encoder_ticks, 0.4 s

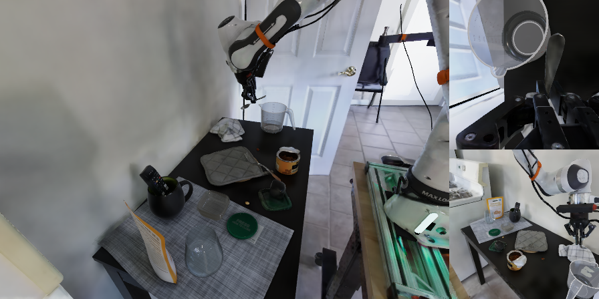R joints -19 29 -5 -96 -26 120 -9, 567 -344 179, -22 -36 -91, -4 93 -37, 8. Camera 309 569 530, 34 -76 -55, -92 -39 -3
1833,2378,1989,952,1754,3415,1947,8

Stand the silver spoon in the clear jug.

1743,2436,1998,1135,1805,3159,1651,0
